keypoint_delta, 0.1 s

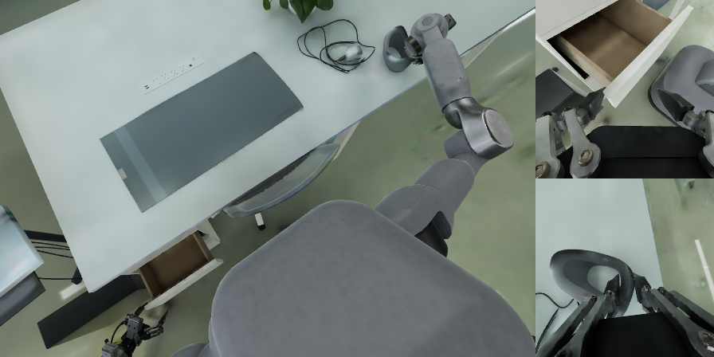R 562 846 766, 33 83 45, 59 19 -79, 26. L -427 1133 -154, 25 73 63, 95 -7 -30, 88. Camera 915, 0 95 31, 100 0 0

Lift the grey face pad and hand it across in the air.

R501496500515504480485494521 L505499491501502498501502499
